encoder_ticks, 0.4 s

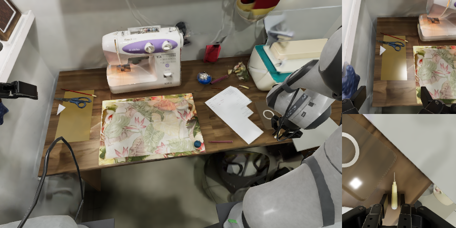R joints -9 14 -25 -151 21 162 -3, 332 -564 16, 0 0 -100, -77 -63 0, 24. L joints 4 -63 6 -161 0 126 8, 352 354 392, 48 -2 -88, -2 -100 1, 88. Camera -18 6 817, 54 -9 -84, -13 -99 3
1948,2209,1762,331,2282,3894,2013,24,2097,1332,2116,221,2053,3478,2140,88

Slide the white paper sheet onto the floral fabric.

1948,2204,1764,324,2285,3900,2009,24,2097,1332,2116,221,2053,3478,2140,88
